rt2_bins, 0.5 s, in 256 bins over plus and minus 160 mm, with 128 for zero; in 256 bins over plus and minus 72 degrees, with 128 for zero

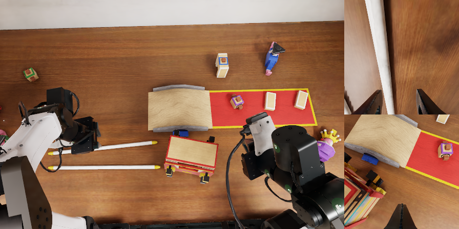R 215 -156 205, 61 26 -75, 38 -92 -1, 0. L 277 256 42, 6 -26 -96, 100 9 4, 33. Camera 66 30 793, 36 -1 -93, -3 -100 0

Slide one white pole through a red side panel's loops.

0 128 128 128 128 128 128 255 128 126 120 129 128 128 166
